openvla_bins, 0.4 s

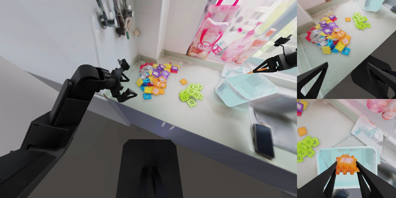R 589 -154 439, -11 13 99, 97 -20 13, 47. L -85 -57 401, 63 7 77, 46 77 -44, 99. Base. Camera 482, 1 -51 -86

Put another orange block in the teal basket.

141 132 127 131 127 123 106 128 128 128 128 128 128 252 128 128 128
